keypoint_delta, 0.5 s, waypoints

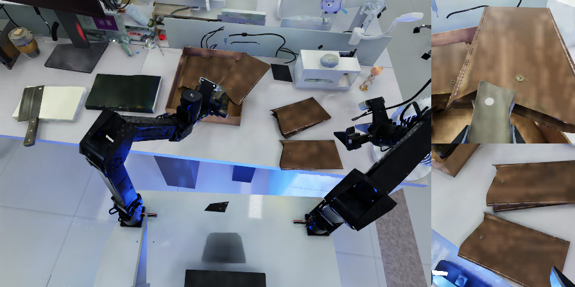R 389 618 397, -43 69 58, 89 20 41, 87. L 7 711 601, 53 32 79, 83 -1 -55, 31. Camera 847, 0 87 50, 100 0 0

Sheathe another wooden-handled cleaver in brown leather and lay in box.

R500499499497500499505502503 L439521561380498564424498512
